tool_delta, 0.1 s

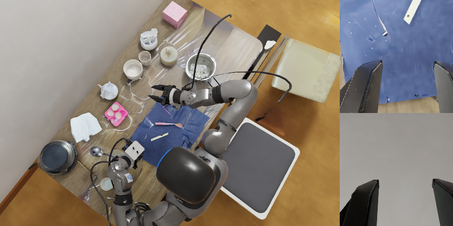R -66 975 333, -86 41 31, -34 1 -94, 32. L -125 1100 127, 39 77 51, 73 9 -68, 31. Camera 1202, 0 97 25, 100 0 0

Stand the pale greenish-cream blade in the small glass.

R501490499499501501501 L506495506498498505499
